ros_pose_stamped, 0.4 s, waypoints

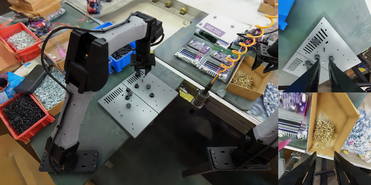R 335 -464 128, -1 1 -100, -38 -92 -1, 44. L 358 36 81, -2 -1 -100, 0 -100 1, 24. Camera -91 62 614, 54 -1 -84, -2 -100 0
right_pose: {position: {x: 0.3354, y: -0.4635, z: 0.1285}, orientation: {x: -0.981, y: 0.196, z: 0.008, w: 0.005}}
right_gripper: {position: 0.0440}
left_pose: {position: {x: 0.3575, y: 0.0364, z: 0.0809}, orientation: {x: 1.000, y: 0.001, z: -0.011, w: 0.006}}
left_gripper: {position: 0.0237}

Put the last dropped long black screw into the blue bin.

right_pose: {position: {x: 0.3353, y: -0.4635, z: 0.1284}, orientation: {x: -0.981, y: 0.196, z: 0.008, w: 0.005}}
right_gripper: {position: 0.0452}
left_pose: {position: {x: 0.3569, y: 0.0340, z: 0.0238}, orientation: {x: 1.000, y: 0.003, z: -0.008, w: -0.002}}
left_gripper: {position: 0.0242}
